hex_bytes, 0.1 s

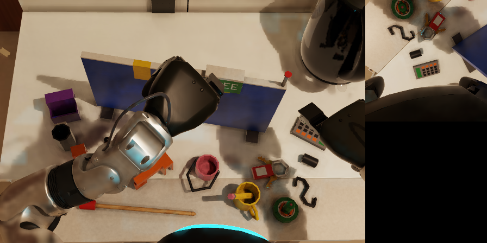R 257 712 276, -7 98 19, -73 -18 66, 95, tips -33 24 124, -36 133 122, -56 44 54. L 18 617 308, -5 85 53, 85 -24 47, 20, tips 6 73 129, 3 99 133, 43 41 59. Camera 871, 2 92 40, 100 -2 0

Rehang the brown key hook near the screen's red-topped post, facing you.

8288257F580F82E7F303680080080080080080080080080073E7D5803721832941F84800800800800800800800800800
